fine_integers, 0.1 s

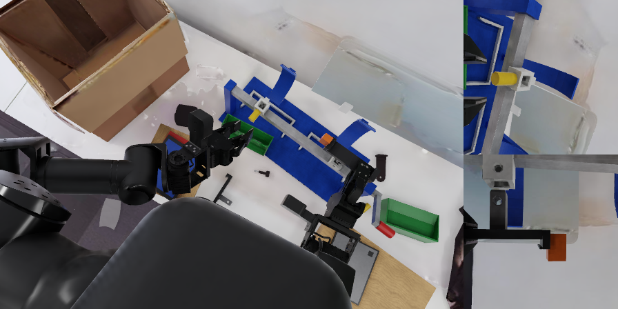R 393 -194 289, 100 0 0, 0 1 100, 10. L 362 96 225, 84 -31 -44, -16 -92 35, 37. Camera 159 20 966, 17 9 -98, 47 -88 0
39269,-19430,28948,12043,12174,12073,1009,36190,9570,22470,23750,457,13834,3675

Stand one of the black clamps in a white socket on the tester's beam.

39302,-19342,28788,12088,12122,12033,380,37218,9497,22371,23797,434,13801,3588
